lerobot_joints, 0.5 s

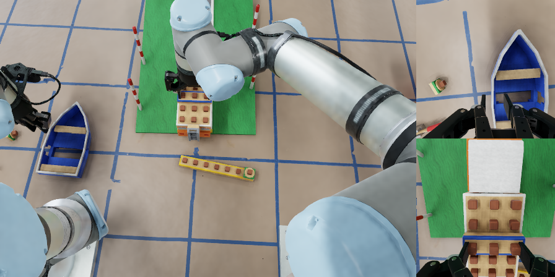R joints 118 -77 102 -117 -91 27, 436 5 155, 3 1 -100, 2 -100 -1, 77. L joints -57 -75 -138 -58 90 38, 341 434 102, 0 -1 -100, -10 -99 1, 33. Camera -4 -44 900, 39 1 -92, 5 -100 1
{"right_j1.pos": 118.3, "right_j2.pos": -76.6, "right_j3.pos": 102.0, "right_j4.pos": -116.9, "right_j5.pos": -90.9, "right_j6.pos": 26.9, "right_grip.pos": 88, "left_j1.pos": -57.0, "left_j2.pos": -75.0, "left_j3.pos": -137.9, "left_j4.pos": -57.6, "left_j5.pos": 89.6, "left_j6.pos": 38.4, "left_grip.pos": 37}

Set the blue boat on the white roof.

{"right_j1.pos": 118.2, "right_j2.pos": -76.4, "right_j3.pos": 102.0, "right_j4.pos": -116.6, "right_j5.pos": -90.6, "right_j6.pos": 26.6, "right_grip.pos": 100, "left_j1.pos": -57.0, "left_j2.pos": -75.0, "left_j3.pos": -137.9, "left_j4.pos": -57.6, "left_j5.pos": 89.6, "left_j6.pos": 38.4, "left_grip.pos": 38}
